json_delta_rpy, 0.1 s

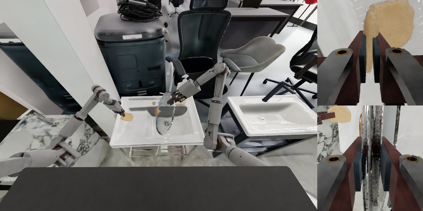R 552 -79 257, 0 63 -78, 4 -78 -63, 14. L 573 269 85, 14 -14 -98, -30 -95 9, 6. Base. Head 0 52. Camera 115 -1 778, 62 -1 -78, -1 -100 0

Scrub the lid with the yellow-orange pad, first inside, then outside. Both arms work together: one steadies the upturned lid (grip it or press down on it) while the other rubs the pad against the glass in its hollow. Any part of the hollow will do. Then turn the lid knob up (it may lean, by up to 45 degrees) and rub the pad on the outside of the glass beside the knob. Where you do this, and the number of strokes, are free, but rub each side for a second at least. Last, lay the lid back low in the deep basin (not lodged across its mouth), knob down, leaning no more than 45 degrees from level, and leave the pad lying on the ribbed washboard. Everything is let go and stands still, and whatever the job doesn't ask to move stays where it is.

{"right": {"position": {"x": 1.3, "y": 6.4, "z": -7.8}, "rotation": {"roll": 8.6, "pitch": -0.6, "yaw": 0.2}, "grip": 0.00}, "left": {"position": {"x": 0.2, "y": -0.6, "z": 0.0}, "grip": 0.00}}
